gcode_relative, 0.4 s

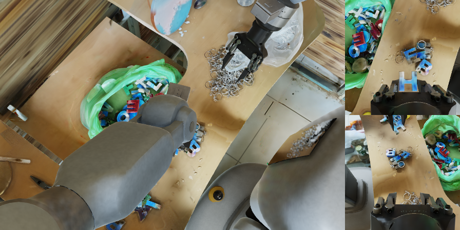R 315 -181 129, 6 49 -87, 99 -12 0, 50. L 314 61 96, 4 -10 -99, -91 -42 0, 38. Camera 173 226 949, 21 -25 -94, -76 -65 0

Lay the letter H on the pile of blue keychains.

T1 G91 G1 X0.0 Y0.0 Z0.0 A0.0 B0.0 C0.0 S51.2
T2 G91 G1 X-1.7 Y3.2 Z0.5 A0.0 B-0.2 C-1.6 S0.0
